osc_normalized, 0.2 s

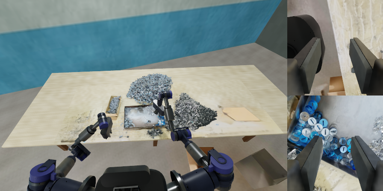R 634 -230 119, 1 0 -100, 85 53 1, 28. L 438 235 145, 0 1 -100, 98 -20 0, 29. Camera -100 -60 1252, 67 -2 -75, -6 -100 -2

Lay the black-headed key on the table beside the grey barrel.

done
